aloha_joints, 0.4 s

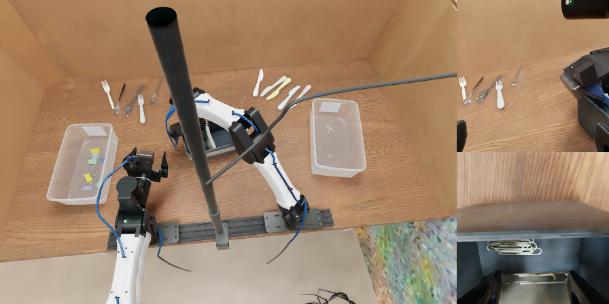R joints 43 132 115 -69 -3 -56, 344 70 74, 1 7 -100, 99 15 2, 49. L joints -4 1 2 -6 4 12, 242 219 182, 98 -14 -12, -17 -97 -19, 93. Camera -188 -23 965, 46 -2 -89, -9 -100 -2
[-0.074, 0.011, 0.028, -0.106, 0.067, 0.205, 1.00, 0.744, 2.305, 2.001, -1.196, -0.045, -0.985, 0.52]

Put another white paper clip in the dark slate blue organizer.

[-0.074, 0.011, 0.028, -0.106, 0.067, 0.205, 1.00, 0.761, 2.346, 1.973, -1.189, -0.029, -0.983, 0.48]
